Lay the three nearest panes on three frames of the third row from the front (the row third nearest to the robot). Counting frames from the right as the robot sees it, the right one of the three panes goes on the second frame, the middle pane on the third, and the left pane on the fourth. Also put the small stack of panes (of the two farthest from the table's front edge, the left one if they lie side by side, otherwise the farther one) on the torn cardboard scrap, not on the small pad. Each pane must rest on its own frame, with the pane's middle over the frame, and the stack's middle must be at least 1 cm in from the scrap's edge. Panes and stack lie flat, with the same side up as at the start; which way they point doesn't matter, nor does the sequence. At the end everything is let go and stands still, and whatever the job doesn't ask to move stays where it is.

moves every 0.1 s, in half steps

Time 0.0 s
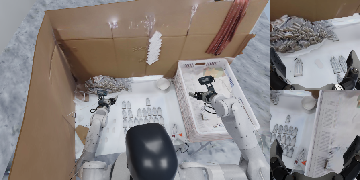C556 R594711389479560577597502525127e636711278 L449758418516523596599498484126e415782293

L501502502497500499460
L504504502494498499460
L510510508484496499460
L518514512476496500460
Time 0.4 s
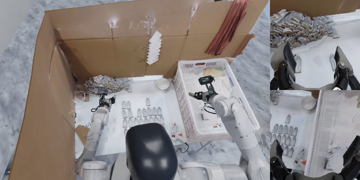C556 R594711389479560577597502525127e636711278 L450761419514532594599496487075e416781298

L524514517469494497460
L531520520463492496471
L534520521459490497487
L534520521457490498500
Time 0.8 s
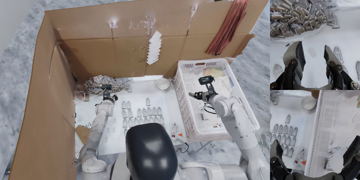C556 R594711389479560577597502525127e636711278 L455767421509558581599491496039e420775313

L535520520459492497500
L534524518459492497500e489420583
L533528513457490498500e437372582
L517528510457488505500
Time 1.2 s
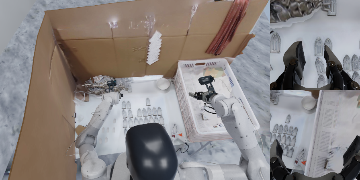C556 R594711389479560577597502525127e636711278 L464773423508581558599486506039e418757329

L506526498458488507500
L509524484458490502500
L489514474458490502500
L481506465458488502500
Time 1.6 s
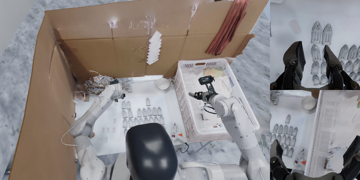C556 R594711389479560577597502525127e636711278 L467779417507596528598488516039e415734339

L472496466460488506500
L470494467462488504500
L470492477469490504500
L474492484473492504500
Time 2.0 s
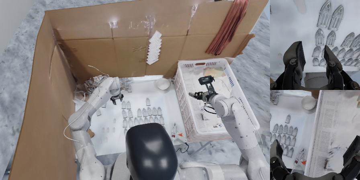C556 R594711389479560577597502525127e636711278 L464778409507600501597493525039e418716341

L482494491485494503500
L483496500495496506500
L495500496
hold
